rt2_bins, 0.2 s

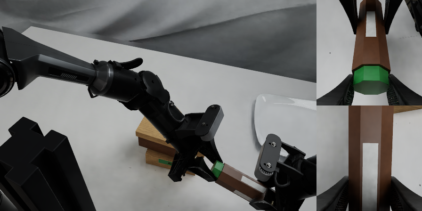R 200 -197 113, 6 44 -90, 99 -15 -1, 42. L 215 -97 129, -11 -73 -68, -99 15 0, 36. Camera -100 -86 616, 66 23 -72, 32 -95 0

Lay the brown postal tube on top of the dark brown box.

0 128 128 127 128 128 128 176 128 128 128 128 127 128 121
